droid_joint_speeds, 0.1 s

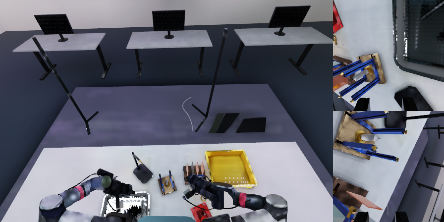R joints -35 -87 47 -143 -15 32 -126, 314 -130 242, 54 55 -64, 45 46 77, 24. L joints -9 105 -20 -123 125 39 -98, 240 244 210, 1 -57 -82, 0 82 -57, 29. Camera -84 -27 1337, 69 3 -73, 1 -100 -3

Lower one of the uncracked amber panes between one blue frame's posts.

[-0.03, 0.12, -0.04, 0.11, -0.10, 0.17, 0.10, 0.45, 0.00, 0.00, 0.00, 0.00, 0.00, 0.00, 0.00, 0.35]
